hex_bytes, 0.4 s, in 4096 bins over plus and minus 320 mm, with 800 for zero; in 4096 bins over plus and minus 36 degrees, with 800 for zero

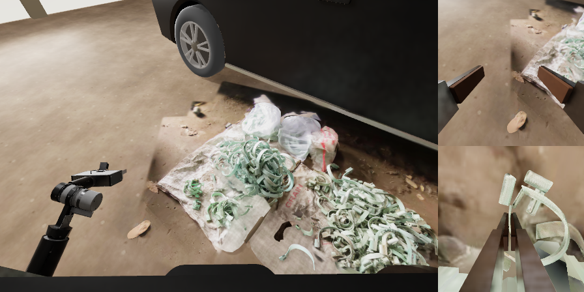R 961 1017 110, 21 97 -15, -58 0 -81, 2. L -469 704 482, -1 69 72, 100 0 2, 74. Base. Camera 1038, -1 74 67, 100 1 0

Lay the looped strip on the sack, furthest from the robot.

8108057BF7F97FD803FFF800800800800800800000800800800
